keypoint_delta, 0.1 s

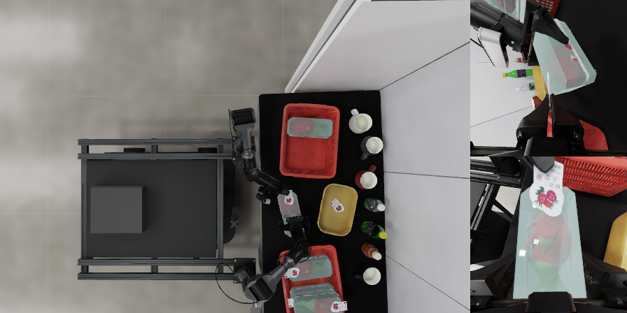R 230 1931 -254, -12 82 56, 98 2 19, 85. L 200 1874 -148, 74 51 -44, -45 86 24, 2. Camera 2011, -2 100 1, 100 2 0

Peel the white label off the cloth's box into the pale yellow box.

R498500500509501500488501499 L498509502498505503495514504
